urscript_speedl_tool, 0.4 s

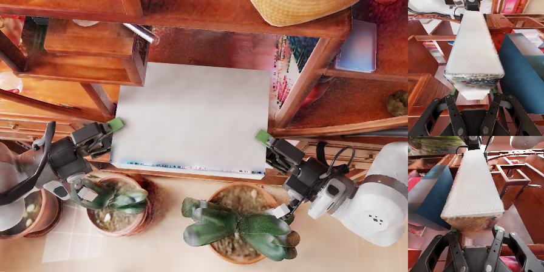R 116 854 228, -81 1 59, -1 -100 1, 77. L -177 854 255, 89 0 45, 1 100 -1, 78. Camera 1291, 0 96 27, 100 0 0

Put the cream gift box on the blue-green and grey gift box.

speedl(in_tool([0.000, 0.003, 0.000, 0.01, 0.01, 0.00]), a=5) # right
rq_move(167) # right
speedl(in_tool([0.000, -0.003, -0.001, 0.00, -0.01, 0.01]), a=5) # left
rq_move(164) # left
